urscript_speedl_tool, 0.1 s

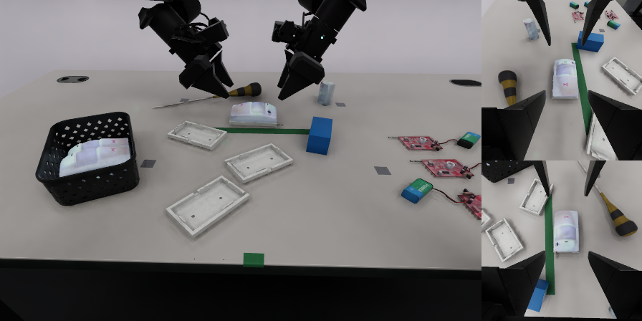R 93 213 547, -48 88 1, 9 4 99, 73. L -32 216 560, 68 73 -8, -9 -3 -100, 70. Camera 293, 0 60 80, 100 0 0

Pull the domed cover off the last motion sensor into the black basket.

speedl(in_tool([-0.004, 0.000, 0.009, 0.00, 0.00, 0.00]), a=5) # right
rq_move(22) # right
speedl(in_tool([0.000, 0.000, 0.000, 0.00, 0.00, 0.00]), a=5) # left
rq_move(29) # left
